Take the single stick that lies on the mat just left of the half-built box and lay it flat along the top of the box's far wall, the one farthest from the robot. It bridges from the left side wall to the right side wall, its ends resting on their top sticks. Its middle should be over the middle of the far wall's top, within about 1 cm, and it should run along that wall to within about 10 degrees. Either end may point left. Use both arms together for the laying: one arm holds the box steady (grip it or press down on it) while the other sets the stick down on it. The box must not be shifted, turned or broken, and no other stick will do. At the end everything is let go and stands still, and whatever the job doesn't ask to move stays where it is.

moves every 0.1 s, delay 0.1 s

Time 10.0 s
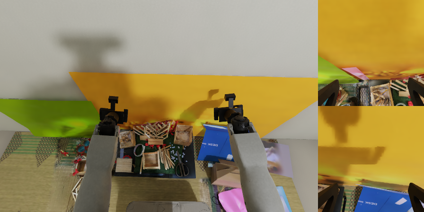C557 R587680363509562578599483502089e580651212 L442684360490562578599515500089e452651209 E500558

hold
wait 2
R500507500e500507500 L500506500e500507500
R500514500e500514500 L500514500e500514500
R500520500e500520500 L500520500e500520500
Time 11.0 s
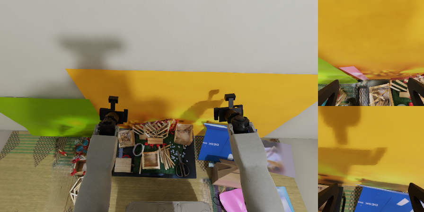C557 R587680363509562578599483502089e581651212 L442684360490562578599515500089e452651209 E500558

R500523500e500523500 L500522500e500523500
R500523500e500523500 L500523500e500523500
R500523500e500523500 L500523500e500523500
R500522500e500523500 L500523500e500523500
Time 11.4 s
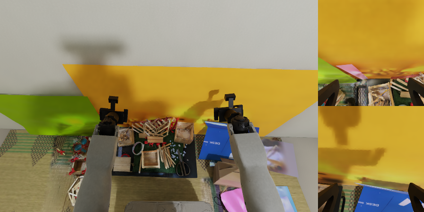C557 R587680363509562578599483502089e581651212 L442684360490562578599515500089e452651209 E500558

R500523500e500522500 L500523500e500522500
R500517500e500516500 L500517500e500516500
R500511500e500510500 L500510500e500510500
R500506500e500506500 L500505500e500506500
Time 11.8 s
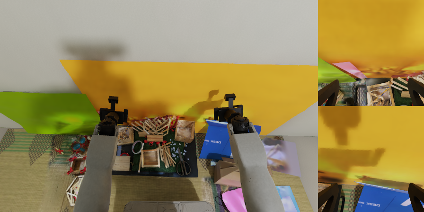C557 R587681363509562578599483502089e581651212 L442684360490562578599515500089e452651209 E500558

R500504500e500506500 L500504500e500506500
R500504500e500507500 L500505500e500507500
R500505500e500507500 L500505500e500507500
R500504500e500505500 L500504500e500505500
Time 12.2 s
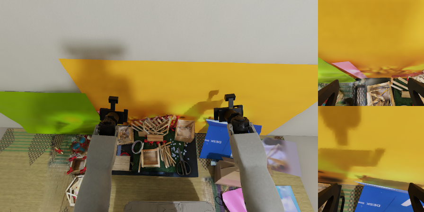C557 R587681363509562578599483502089e581651212 L442684360490562578599515500089e452651209 E500558

R500504500e500505500 L500504500e500505500
R500504500e500506500 L500504500e499506500
R500505500e500507500 L500505500e499507500
R500505500e500507500 L500505500e500507500
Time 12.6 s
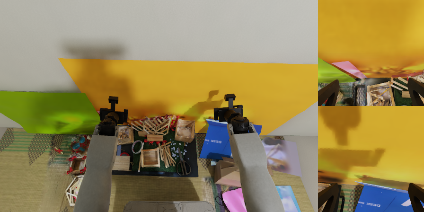C557 R588681363509562578599483502089e581651212 L442684360490562578599515500089e452651209 E500558

R500504500e500505500 L500504500e500505500
R500504500e500505500 L500504500e500505500
R500504500e500506500 L500504500e500506500
R500505500e500507500 L500505500e500507500
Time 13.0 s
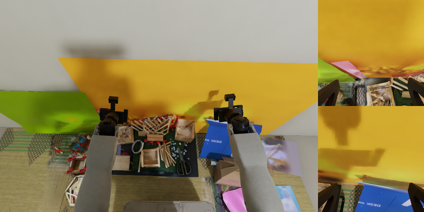C557 R588681363509562578599483502089e581651212 L442684360490562578599515500089e452651209 E500558

R499505500e500507500 L500506500e500507500
R499503500e500504500 L500503500e500504500
Re500503500 Le500503500
Re500503500 Le500503500
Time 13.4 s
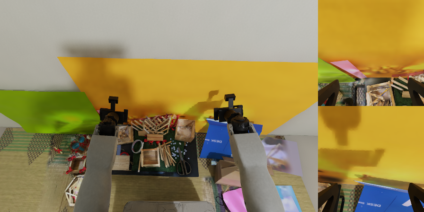C557 R588681363509562578599483502089e581651212 L442684360490562578599515500089e452651209 E500558

Re500503500 Le500503500
Re500503500 Le500503500
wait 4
R496504498500499500460 L501504497500500500460
R492507495500498501460 L503508493500500500460
R482513489500494501460 L506515486500500499460
R474520483500492502460 L508522478500500498466
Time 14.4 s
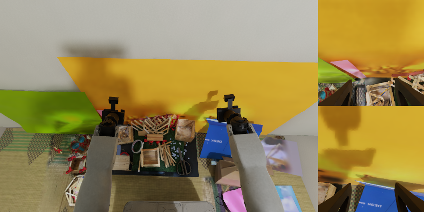C557 R586682363507561579599484504047e581651211 L442685359491561579599515500047e452651208 E500558

R479518485499494501461 L507519481500500498482
R483518485499495501477 L507520481499500499494
R478517485500493501500 L508520481500500498500
R474520483500491501500 L510522478
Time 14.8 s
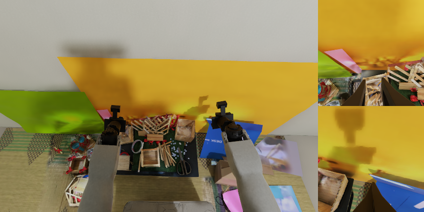C557 R576688357498561579598486513000e581651205 L444692352492561579599513500020e454651201 E500558

R473524479499491501500 L511526474
R475524480499492501500 L511527474499500498500
R475523481499492501500 L510526476
R474523481499491501500 L509525476500500498500
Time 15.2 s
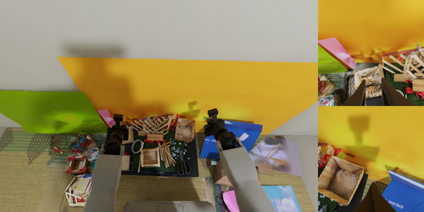C557 R565695351488561578596488525000e583650200 L448700344493561579599511500020e456650194 E500558

R474523481500491501500 L510525476500500497500
R476523481500492501500 L510526475
R476523481499492501500 L510526475499500498500
R474523481499492502500 L511526475499501498500
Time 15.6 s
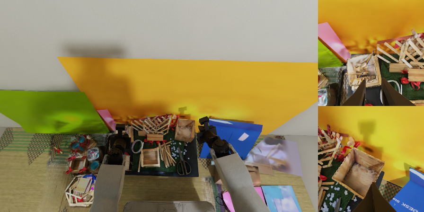C557 R554703344477561576593490536000e584650197 L451708335495561579600509500020e459649187 E500558

R475522482499492502500 L510525476500500498500
R475523481499492501500 L509525476500500498500
R474523481500491501500 L511526475499500497500
R474523481500491501500 L511525475
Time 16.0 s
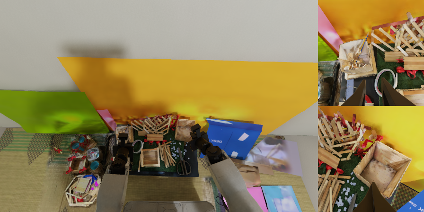C557 R543710337467560573589493546000e584649195 L455717327496560580600506500020e460648181 E500558

R476523481499492501500 L510525476500500498500e497497487
R476523481499492501500 L510525476e496497488
R475522482500492501500 L509525475499501498500
R474522482500491501500 L504525475
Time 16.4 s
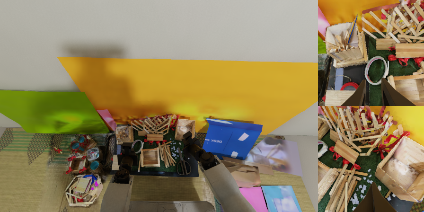C557 R532718330458560568583495556000e584649194 L460725318499560580600503499020e461646177 E500558

R474522483500491501500 L507524476500500498500
R475520484500492502500 L509524476
R475520484500492502500 L510525475500500498500
R474521484500492501500 L511525475499500497500
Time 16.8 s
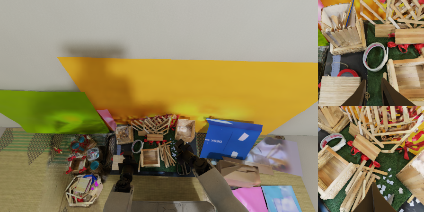C557 R521726323448559563576497565000e583650195 L461734310500560580600502499020e461645173 E500558

R471521484499492501500 L510525475e497499493
R472519485499492502500 L510523477500500498500e495499494
R476516487500493502500 L508520480
R482514490500494501500 L501518483
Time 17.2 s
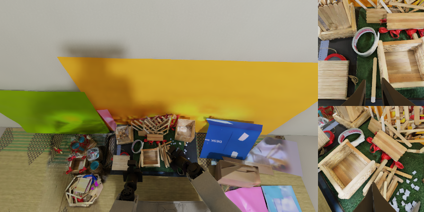C557 R511733316441558556568499573000e581650197 L467742302502560580600498498020e461644171 E500558

R487510493500496501500 L501513487499500499500
R489508495500497501500 L503510490
R490507495501497501500 L503509492
R490508494500497500500 L503509492
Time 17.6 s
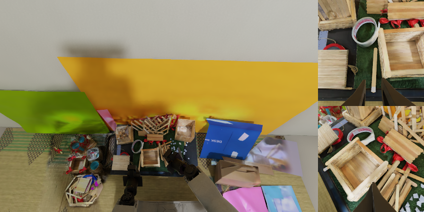C557 R506737313437557553564500577000e579650199 L467746297502560580600498499020e461644170 E500558

R492507495500497500500 L503508493
R493505497 L503506494e495501500
R494504498 L503506495500500499500e494501500
R494504498500498500500 L503506495
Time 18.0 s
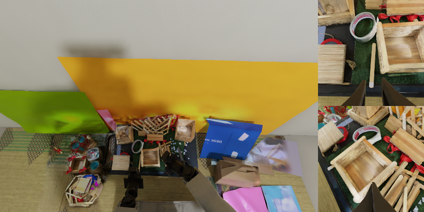C557 R503739311435557551562500579000e578651200 L469749295503560580600497498020e461644170 E500558

R493504496 L498506495
R495504498 L499505496
R497502499 L499503498
R498502499 L499502499
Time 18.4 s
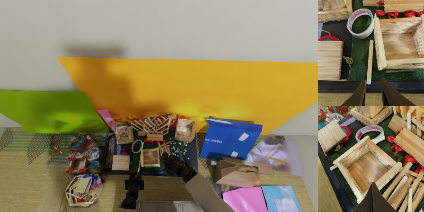C557 R501740310435557550561500579000e577651200 L469750293504560580600497498020e461644170 E500558

hold
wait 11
R499503501500499501500 L500505501501500501500
R497505502 L499509502501501502500
R493511504 L499520505500502506500
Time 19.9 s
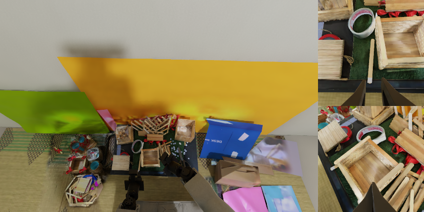C557 R501741310434557549560500580000e576651201 L468752292502560580600498499020e461644172 E500558

R489514506 L500524511501504510500
R490510504 L501517511501503506500
R492508504 L500514512501502505500
R495509504 L499515510501502505500
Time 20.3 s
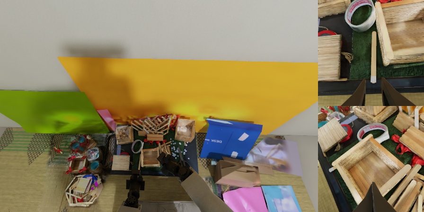C557 R497745311433556549560501580000e573651205 L468759295500559580600507495020e461646178 E500558

R496512503500499500500 L500519507500502506500
R496508503 L501511508501502504500
R497506503 L501508509
R498506502 L502507508
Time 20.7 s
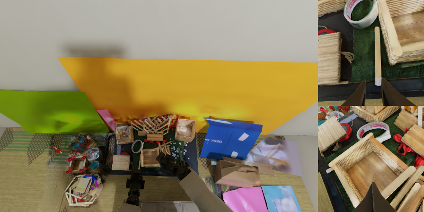C557 R496748312433556549559501581000e571652208 L466765297497559581599513494020e461648184 E500558

R499507500 L503508507500501501500
R499506500 L503506508
R499505501 L503505507
R499505501 L503505507501501501500
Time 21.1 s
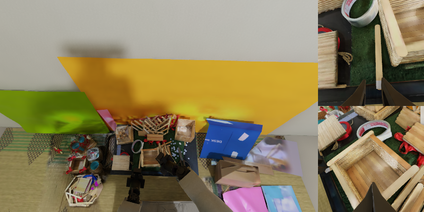C557 R495750312433556548559501581000e570652210 L466767298497559581599514493020e461649188 E500558

R499505501 L503505506
R500503500 L504504505e497502507
L503501504e496502504
L502500503
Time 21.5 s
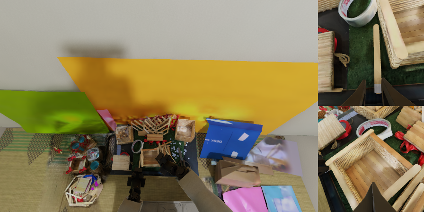C557 R495751312433556548559501581000e569652211 L468769299497559581599515493020e461650190 E500558

L497500502
L498500502
L500500502
hold
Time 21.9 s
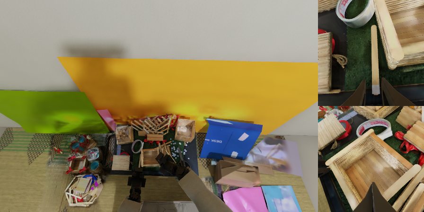C557 R495751312433556548559501581000e569652211 L468769300497559581599515492020e461650191 E500558

hold
L501501502
L501502503
L501502503
L501502502499500501500
L501503500
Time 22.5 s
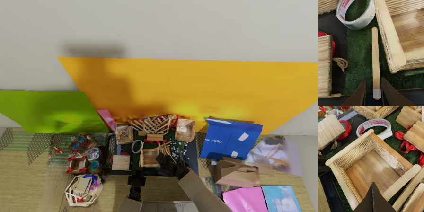C557 R495751312433556548559501581000e569652211 L467769301497558581599515493020e461650191 E500558

L502504499
L502504500
L502504500
L502504500
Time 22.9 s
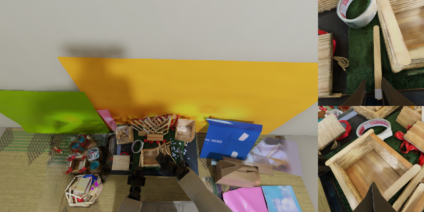C557 R495751312433556548559501581000e569652211 L467770301496559581598516493020e461650192 E500558

L502505499
L500500500
L500500500500500500500
hold
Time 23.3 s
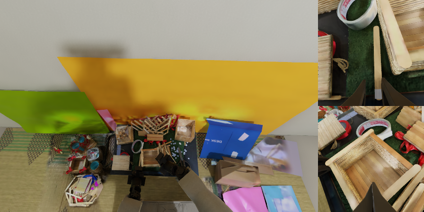C557 R495751312433556548559501581000e569652211 L467769302496558581599516493020e461650193 E500558

L501502499
L501502498
L501502498
hold
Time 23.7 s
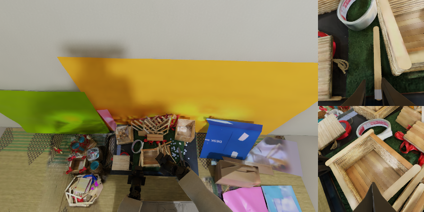C557 R495751312433556548559501581000e569652211 L467769302496558581599516493020e461650193 E500558

L500498500
L500495499
L501498498
L503504496499501500500
L503506496
L503505498
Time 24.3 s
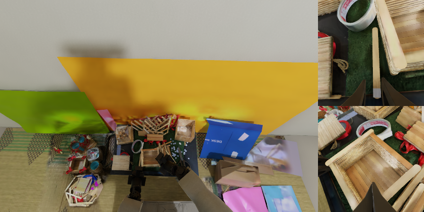C557 R495751312433556548559501581000e569652211 L467769301496558581599515493020e461650192 E500558

L503504500
L502503501
L501503501
L502503501
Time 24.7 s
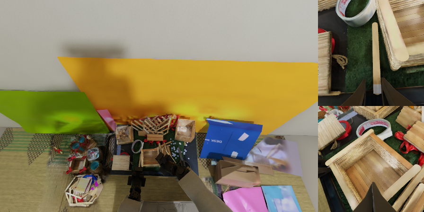C557 R495751312433556548559501581000e569652211 L467770300497559581598516493020e461650192 E500558

L503504501
L503503501
L503504501
L500500500500500500500
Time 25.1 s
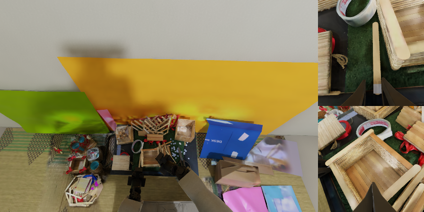C557 R495751312433556548559501581000e569652211 L467770300496558582599516493020e461650193 E500558

hold
L500500499
hold
hold
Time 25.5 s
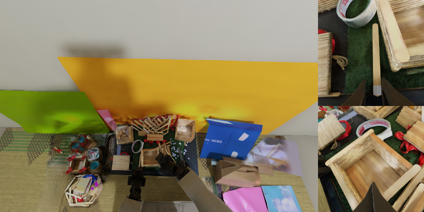C557 R495751312433556548559501581000e569652211 L467770301496558582599516493020e461650193 E500558

L501502499
L501502499
hold
R500502500500500500507
R500505500 L500503499
R500507501 L500504499
R501509501 L500505499
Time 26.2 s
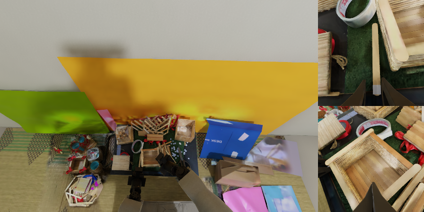C557 R495752312433556548559501581000e569652211 L467770300496558582599516493020e461650193 E500558

R500506501 L500506500500500500495
R500505500 L500506500500500500495
R501505499 L499505499499500500495
R501506499 L498505499498500501495
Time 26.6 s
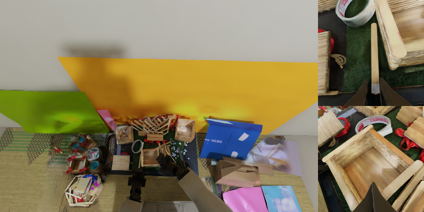C557 R495754312432555549559500581000e568652212 L468771300497556583599515493015e462650194 E500558

R502506499 L499505499498500501495
R503506498 L498503500498500501495
R504506498 L498503499498500500495
R503506498 L498503499498499500495
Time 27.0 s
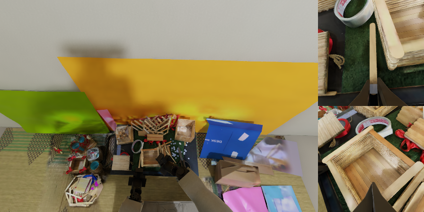C557 R495754313432555549559500581000e568652213 L468771300497557582599516493008e462650194 E500558

R502506498 L499503499499500500495
R503506498 L499503500499500500495
R503506498 L499503500499500500495
R503506497 L499504499499500500507
R503506498 L499504499
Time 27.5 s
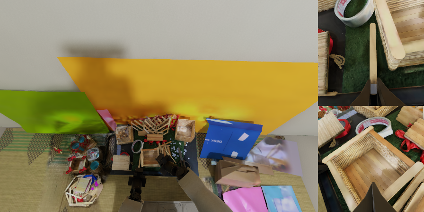C557 R495754313432554549558500581000e568652213 L468771300497557582599516493008e462650194 E500558

R503506497 L499503499
R502505498 L499502500
R503505498 L499501499
R503505498
